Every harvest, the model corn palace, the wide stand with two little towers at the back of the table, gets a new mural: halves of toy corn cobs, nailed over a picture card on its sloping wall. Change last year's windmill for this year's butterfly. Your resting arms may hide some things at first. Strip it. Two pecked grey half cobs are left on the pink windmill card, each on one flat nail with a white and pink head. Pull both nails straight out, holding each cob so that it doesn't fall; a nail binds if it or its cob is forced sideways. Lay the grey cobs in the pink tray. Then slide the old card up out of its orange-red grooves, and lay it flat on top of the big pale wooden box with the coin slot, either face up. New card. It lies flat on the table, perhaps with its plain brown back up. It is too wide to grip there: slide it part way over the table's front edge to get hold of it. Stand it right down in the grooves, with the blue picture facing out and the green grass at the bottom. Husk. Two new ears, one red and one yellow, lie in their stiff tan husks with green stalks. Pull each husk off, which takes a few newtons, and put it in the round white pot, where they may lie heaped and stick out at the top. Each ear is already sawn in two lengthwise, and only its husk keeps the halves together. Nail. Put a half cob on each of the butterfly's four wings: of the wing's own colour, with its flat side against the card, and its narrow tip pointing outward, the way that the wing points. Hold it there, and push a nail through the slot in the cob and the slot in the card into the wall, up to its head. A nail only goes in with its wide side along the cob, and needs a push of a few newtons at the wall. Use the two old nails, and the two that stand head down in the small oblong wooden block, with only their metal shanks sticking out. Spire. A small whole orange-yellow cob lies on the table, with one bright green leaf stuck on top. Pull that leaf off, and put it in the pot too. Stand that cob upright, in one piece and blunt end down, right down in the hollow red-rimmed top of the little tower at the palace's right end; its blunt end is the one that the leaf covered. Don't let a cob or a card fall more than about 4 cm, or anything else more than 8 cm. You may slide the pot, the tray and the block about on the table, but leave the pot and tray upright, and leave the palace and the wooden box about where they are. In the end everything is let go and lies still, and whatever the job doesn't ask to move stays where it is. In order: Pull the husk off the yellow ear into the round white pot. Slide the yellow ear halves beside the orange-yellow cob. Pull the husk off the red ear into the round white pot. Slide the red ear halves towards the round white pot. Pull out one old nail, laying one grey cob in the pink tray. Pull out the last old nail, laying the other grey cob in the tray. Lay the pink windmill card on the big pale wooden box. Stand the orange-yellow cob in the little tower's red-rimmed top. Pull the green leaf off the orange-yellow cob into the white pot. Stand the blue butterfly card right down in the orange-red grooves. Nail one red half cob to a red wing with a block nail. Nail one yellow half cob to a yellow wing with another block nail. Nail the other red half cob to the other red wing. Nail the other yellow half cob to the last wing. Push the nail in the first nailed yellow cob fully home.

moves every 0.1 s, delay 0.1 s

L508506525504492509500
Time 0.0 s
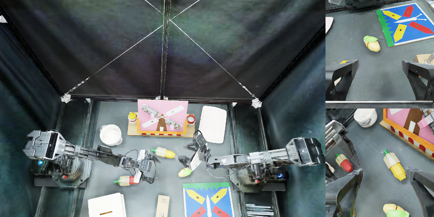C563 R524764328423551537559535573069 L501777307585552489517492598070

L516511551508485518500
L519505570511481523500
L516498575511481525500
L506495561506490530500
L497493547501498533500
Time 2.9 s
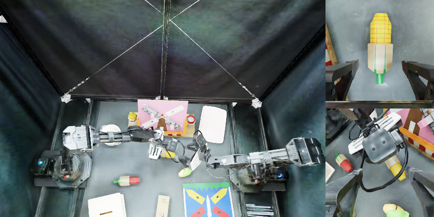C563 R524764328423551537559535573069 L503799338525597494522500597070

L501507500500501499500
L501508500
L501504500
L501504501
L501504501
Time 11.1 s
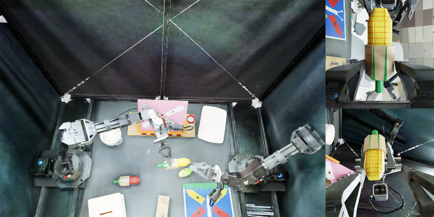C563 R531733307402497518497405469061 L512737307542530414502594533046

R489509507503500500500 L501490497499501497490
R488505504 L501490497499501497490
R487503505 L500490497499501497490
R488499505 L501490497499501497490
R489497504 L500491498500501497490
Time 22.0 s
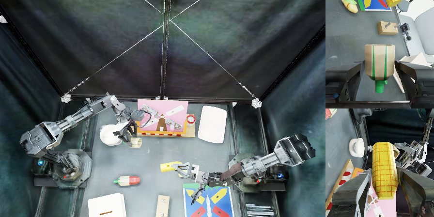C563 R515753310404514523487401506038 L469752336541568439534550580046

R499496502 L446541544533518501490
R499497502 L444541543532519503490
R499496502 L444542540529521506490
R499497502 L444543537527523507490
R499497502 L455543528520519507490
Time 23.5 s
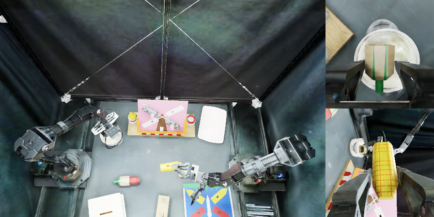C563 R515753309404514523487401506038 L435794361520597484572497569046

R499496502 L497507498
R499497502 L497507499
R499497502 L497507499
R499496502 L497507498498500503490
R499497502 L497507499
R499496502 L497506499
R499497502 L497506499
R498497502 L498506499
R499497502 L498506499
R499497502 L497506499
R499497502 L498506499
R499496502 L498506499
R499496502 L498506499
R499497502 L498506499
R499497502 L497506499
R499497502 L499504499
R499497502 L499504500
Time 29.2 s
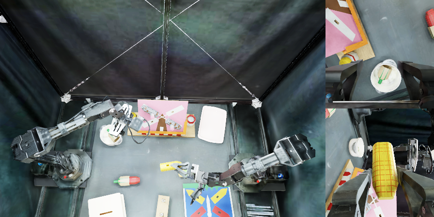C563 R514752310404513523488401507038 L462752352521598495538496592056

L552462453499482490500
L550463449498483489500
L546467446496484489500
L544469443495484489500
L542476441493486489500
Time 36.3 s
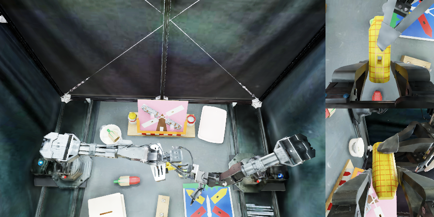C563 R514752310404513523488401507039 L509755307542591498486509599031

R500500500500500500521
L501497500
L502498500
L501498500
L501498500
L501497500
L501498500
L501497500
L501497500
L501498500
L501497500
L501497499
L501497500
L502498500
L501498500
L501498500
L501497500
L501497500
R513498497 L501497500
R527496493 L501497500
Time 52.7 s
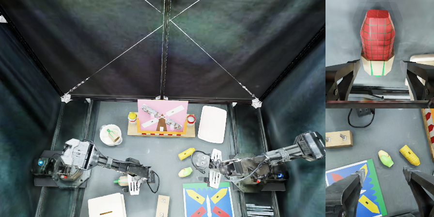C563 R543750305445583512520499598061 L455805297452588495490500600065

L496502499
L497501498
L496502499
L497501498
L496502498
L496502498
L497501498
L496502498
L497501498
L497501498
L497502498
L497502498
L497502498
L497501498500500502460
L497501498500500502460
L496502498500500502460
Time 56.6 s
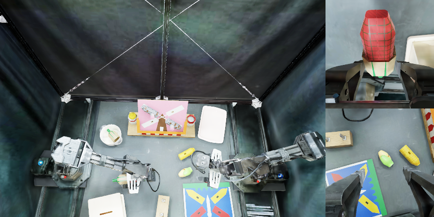C563 R543750305445583512520499598061 L457789299455589498492498600046

L559446512509509470490
R479487504506496508500 L561446512509509468490
R458474507512493517500 L561444512509510468490
R444463507516491522500 L557439511509509468490
R442458503517490523500 L554435509509508469490
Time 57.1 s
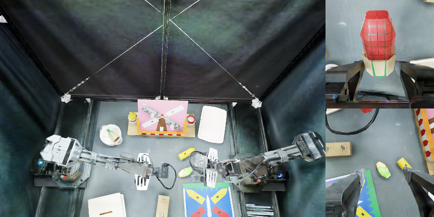C563 R535745306435574516516493598061 L481768305496599515502485599046

R443456497518488523500 L546429509509507470490
R445454491519485523500 L539426509509506472490
R464468490512489516500 L524446505505503481490
R484484493506495508500 L512468501502502489490
R495494497502498503500 L505485499500501495490
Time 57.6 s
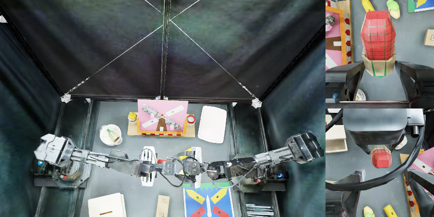C563 R514730306415549518505473596061 L496745309529592525502473596046

R498496497 L504489499500501496490
R499497497 L503489498500501496490
R500498497 L503488499500501496490
R500498498 L502489498500501497490
R500498498 L502490498500501497490
R500498498 L502489498500500497490
R500498498 L502489498500500496490
R500498498 L502489498500501497490
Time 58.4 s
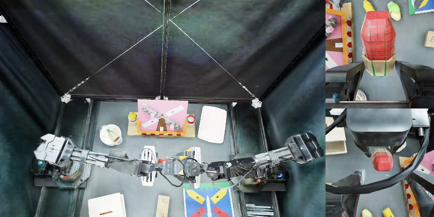C563 R513729306413547518505472596061 L497744309531592526502472596046

R500498498 L503490498499501497490
R499499498 L502491498499500497490
R500498498 L502490498500500497490
R500498498 L502489499500500496490
R500498498 L502490498499500497490
R500498498 L502490497499501497490
R500498499 L502490498499500497490
R500498498 L503490498499500497490
R500498498 L502490498500500497490
R500498498 L503490498500500497490
R500498498 L502491498500500497490
R500498498 L502490499499500497490
R500498499 L502490498499501497490
L502491498499501497490
L503491498500500497490
L503491499500500497490
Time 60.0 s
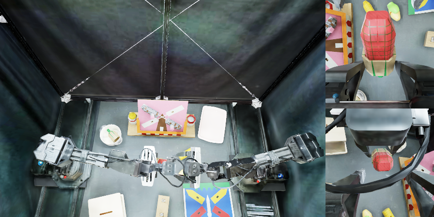C563 R513729306413546518504472596061 L497744309531592525503472596046

L502491498499500497490
R494505502500499503500 L502490498499500497490
R489512505499499506500 L502491499500500497490
R491514506500499504500 L502491498500500497490
R491517508501499504500 L502491498500500497490
R490516507500499504500 L502490498499501497490
R490517507500499504500 L502491499499500497490
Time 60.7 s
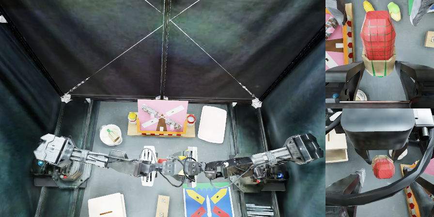C563 R509730306409538515504473596061 L497744309531591526503472596046

R494512506 L502491498499500497490
R496513506501500501500 L502491498500500497490
R496513505500500501500 L502491499500500497490
R495514506500499501500 L502491499500500497490
R495513506501499502500 L502491498500500497490
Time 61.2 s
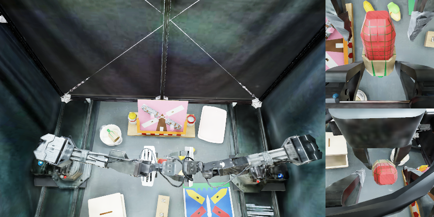C563 R505732306406532512504474597061 L497744309531592526503472596046

R495514507501500502500 L502491499499500497490
R497513506 L502491499499500497490
R499511505 L502491498499500497490
R501509505 L502491498500500497490
R502509505 L502491498500500497490
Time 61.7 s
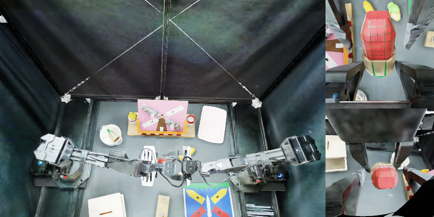C563 R503733307405528511504474596061 L497744309531592526503472596046

R502509506 L502491499
R502510505 L502492499
R502510505 L502492499
R502510506 L502492499
R502509505 L501493499
R502509505 L501493499
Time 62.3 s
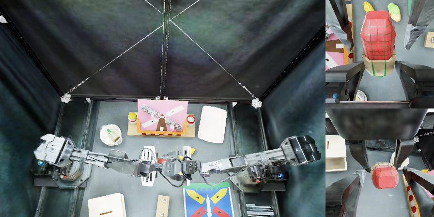C563 R503734307405528511504473596061 L497743309532591526503472596046

R502508505 L502493499
R502508506 L501493499
R502509505 L501493499
R501507505 L502493499
R501508506 L502493499
R502508505 L501493498
R502508506 L501493499
R502508505 L501493499
R502508505 L501493498
R503508506 L501493498
R503507506500501497500 L502493499
R502506505 L501493498
R502504505 L501494499
R501501504 L501493498
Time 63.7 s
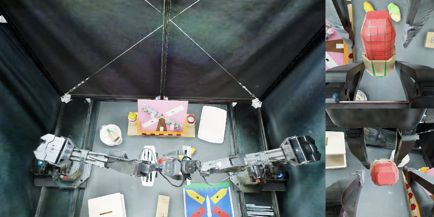C563 R504735308406531512503473596061 L497743309532591526503472596046

R501500503 L501494498
R501500503 L501494499
R501501503 L501494499
R501501503 L502495500
R501501503 L502495500
R501501503 L502495499
R501500502 L502495499
R501501503 L502495499
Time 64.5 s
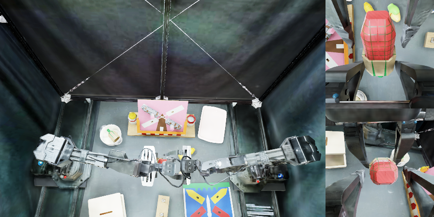C563 R504736308406531512503473596061 L497743309532591526503472596046

R501500503 L501496499
R501501503 L500497499
R501502503 L500498500
R501500503 L499498500
R501501503
R501500502 L500498501
R501501503
R501501503
R501500503500501500460
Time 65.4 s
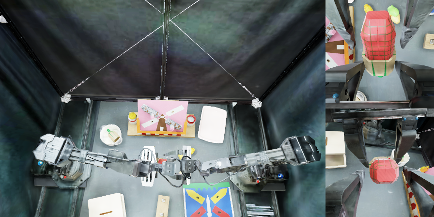C563 R504736308406531512503473596061 L497742309533591525502472596046

R501501502500501500460
R501501502500501500460
R501501503500501500463
R501501502500501500463
R501502503500501500463
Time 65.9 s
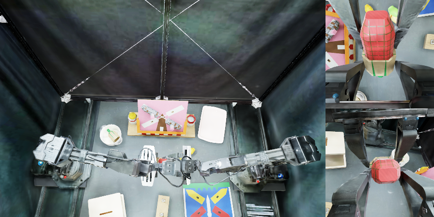C563 R504735308406531512503473596038 L497741309533591526502472596046

R501501503
R501502502
R501502503
R501502503
R501503503
R501503502
R501501502
R501501502
R501501503
R501502503
R501502502
R501501503
R501503503
R501502503
R501503502
R501502503
R501502503
R501502503
R501500501 L497504501499500502490
R501497499501499500490 L494508502499499504490
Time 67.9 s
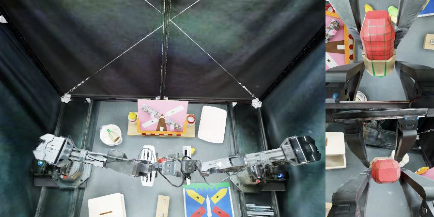C563 R504735308405530512503473596038 L497741309533591525502472596046

R501495497 L491510502499499504490
R501495496500499502490 L489512502500498505490
R501494498 L488513503500499504490
R501494498 L487515503500499503490
R501496498 L486517504500499503490
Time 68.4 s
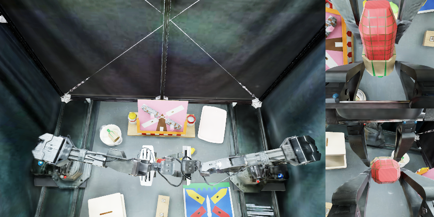C563 R503735308405530511503473596038 L495743309531592524502474596046

R501496498 L487516504
R501495499 L486517504
R501495499 L486518504
R501497500 L488516505
R501498502500501500490 L489514505501499500490
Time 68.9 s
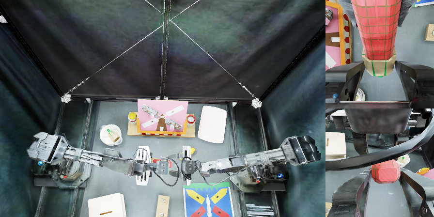C563 R503735308405530511503473596038 L491748310531592524503474596046

R501500503 L490513505501500499490
R501501503 L491511504
R501501503499501499490 L493509504501500499490
R501502503 L493509504
R501501502 L492509504
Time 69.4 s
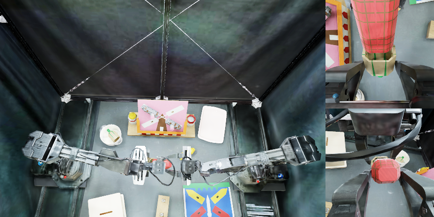C563 R504736308406531511503473596038 L488751311533591524503474596046

R500500503 L492510504
R500500502 L493510504
L495507503
L496505503
L496505502
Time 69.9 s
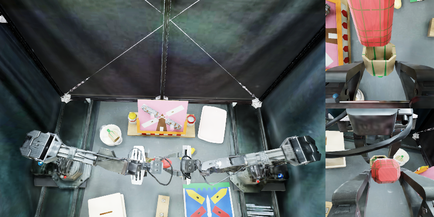C563 R504736309406531512504473596038 L486753311534591524503473596046

L497505503
L497505502
L497505503
L497504502
L497505503
L497505503
L497505502
L497504503
L497504503
L497505503
L497505503
L497505502
L497505503
L497504502
L498504502
L499502502
L499502501
L499502501
L499502502
L499502502
L498502502
L499502501
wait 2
L499502501
hold
R511502500506500499490 L490488503502502502490
R521504499511499498490 L482475506503503503490
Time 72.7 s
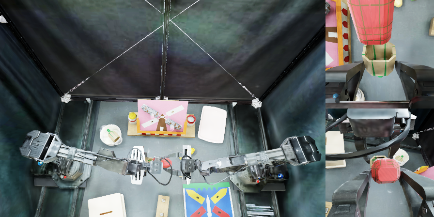C563 R504736309406531512504473596038 L486754312533591525503473596046

R517514497523497495490 L469478524508508510490
R507524496532495493490 L460485542511512516490
R498528495538493493490 L454500555511513522490
R493527493539492494490 L450512560511513526490
R491524489539491495490 L447520556508514528490
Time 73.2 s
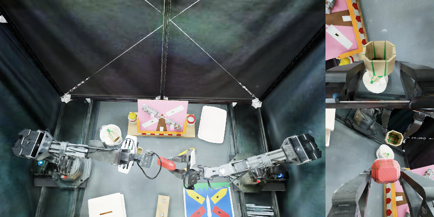C563 R509742310407531520496436577038 L470749326517593533526463589046

R490522485540489497490 L445524552505514528490
R489519479539487499490 L442527547502514529490
R489516475539486500490 L440531543500514529490
R491514468538484502490 L440535535497514529490
R493512463537483503490 L440539530494513528490
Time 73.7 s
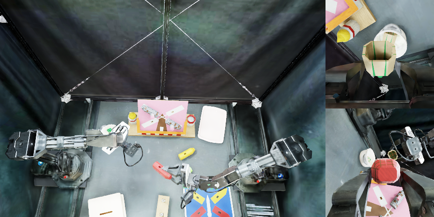C563 R504749303404522519484405526038 L445760348486591539560477577046

R496508474523488502490 L451542521494510523490
R499505486511494501490 L461543514494507517490
R500503496503499501490 L478540506496504510490
R500503498 L489537502497502506490
R501503497 L495534500498501503490
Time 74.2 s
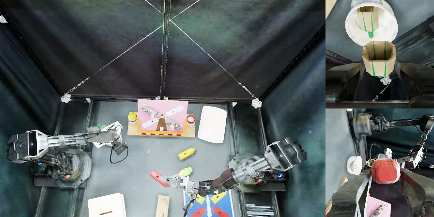C563 R502750296402515512485401499038 L429776356468588536573498569046

R501503497 L497533500
R501503496 L497532500
R501503497 L498533499499499502490
R500503497 L497522499
R500504497 L496512499
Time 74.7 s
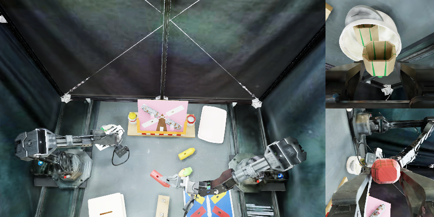C563 R502750296402515512485401499038 L430789356470588536573498568046

R500503497 L495506499
R501503497 L495505499
R501503497 L494505499499499503490
R500502497 L495504499
R500502498 L495504499
R501503498 L495505499499499503490
R501502497 L495504499
R501502498 L495504499
R501503497 L495504499
R501502498 L495504499499500503490
R500503498 L495504499
R500502499 L495503499
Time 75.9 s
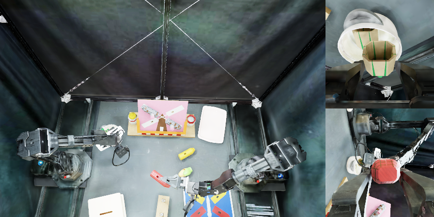C563 R503751295402515512485401499038 L429790356469588536573498568046

R500501498 L495503499
R500503498 L497502500
R500503498 L497502500
R500502498 L497502500
R500502498 L497503499
R500502498 L497502500
R500501498 L497502499
L498502500
L498501500
L498502499
